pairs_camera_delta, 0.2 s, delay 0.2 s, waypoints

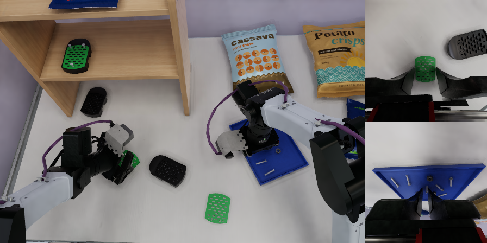R 240 69 888, 9 48 87, -31 -82 48, 14. L -172 117 897, 52 -15 84, 75 56 -36, 60. Camera 852, -8 -46 -88

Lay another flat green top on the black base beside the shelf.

R: position x=+3 y=-19 z=-17 rotation rx=+3.3 ry=+2.2 rz=+6.8 grip=-1 | L: position x=+0 y=+0 z=+1 rotation rx=-0.1 ry=-0.1 rz=-0.1 grip=-41
